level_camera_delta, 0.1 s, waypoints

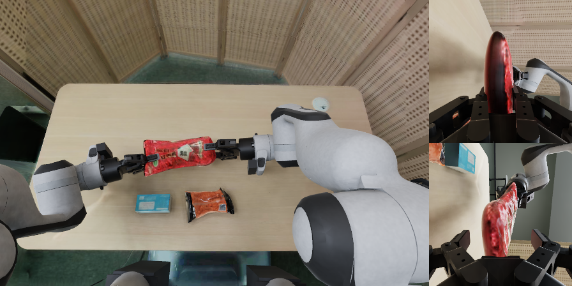R -21 745 255, -99 10 -4, -10 -99 0, 85. L -197 733 223, 94 13 30, 13 -99 4, 25. Camera 903, 0 93 36, 100 0 0

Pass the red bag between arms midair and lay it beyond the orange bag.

R491507504500499500445 L500500499500500501475
